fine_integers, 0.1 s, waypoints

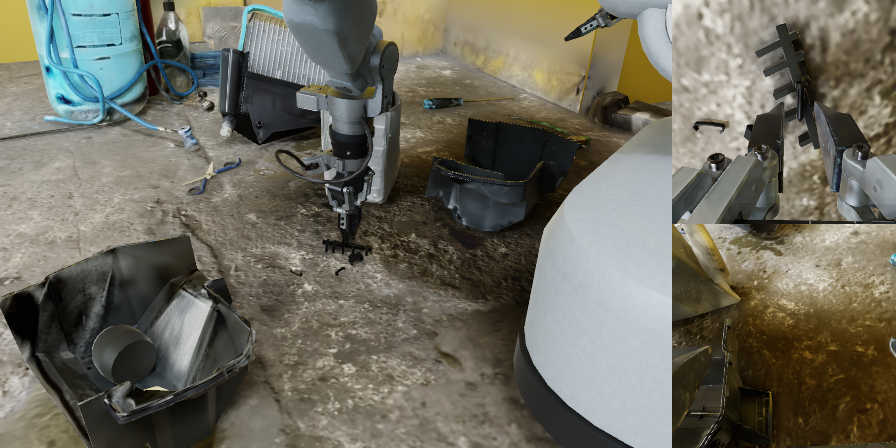R 260 -460 287, 79 13 -61, 15 -99 -2, 101. L 385 57 29, 1 0 -100, 12 -99 0, 18. Camera -142 735 527, 55 -68 -48, -77 -64 0
25952,-46033,28691,-27369,-1940,-13554,10140,38500,5676,2917,-31317,-1898,-102,1815

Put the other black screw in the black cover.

25996,-46001,28714,-27371,-1942,-13550,10140,38492,5533,2269,-31338,-1887,-66,1778
